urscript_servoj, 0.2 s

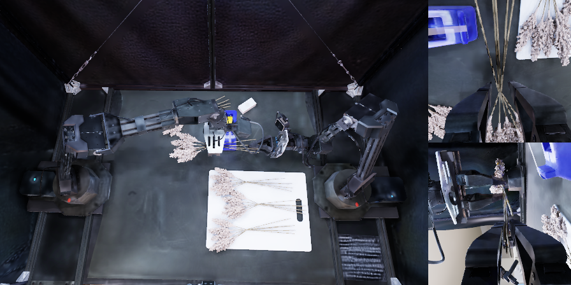R joints -52 21 65 -53 -90 98, 134 -138 117, -4 100 2, -8 1 -100, 4. L joints 19 30 -24 -7 82 17, 132 -6 127, -11 -5 -99, -99 -3 11, 19. Camera -168 -18 971, 34 1 -94, 2 -100 0
servoj([-0.9143, 0.3730, 1.1332, -0.9331, -1.5700, 1.7095]) # right
rq_move(236) # right
servoj([0.3341, 0.5273, -0.4137, -0.1290, 1.4302, 0.2915]) # left
rq_move(168) # left

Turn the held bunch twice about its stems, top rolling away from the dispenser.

servoj([-0.9158, 0.3684, 1.1323, -0.9280, -1.5674, 1.6983]) # right
rq_move(255) # right
servoj([0.3345, 0.5272, -0.4137, -0.1290, 1.4291, 0.2915]) # left
rq_move(1) # left
